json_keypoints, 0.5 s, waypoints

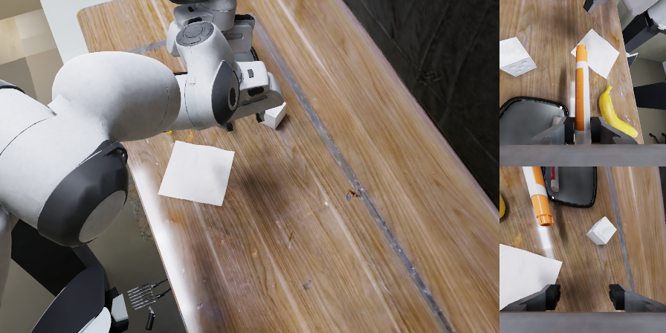R 567 82 137, 28 -9 -96, 92 -24 29, 58. L 556 276 122, -30 -23 -93, -95 4 30, 17. Camera 318 -509 1042, 21 46 -86, 92 -40 0
{"right": {"points": [534.2, 93.7, 251.7, 531.3, 91.8, 125.6, 603.4, 72.8, 148.4]}, "left": {"points": [592.2, 303.1, 233.2, 538.1, 276.6, 127.7, 573.7, 275.0, 116.5]}}

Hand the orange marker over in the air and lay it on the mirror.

{"right": {"points": [660.6, 150.0, 219.0, 631.4, 184.8, 97.8, 693.1, 109.8, 100.3]}, "left": {"points": [652.9, 407.8, 191.8, 631.3, 381.9, 76.2, 650.4, 376.2, 75.7]}}
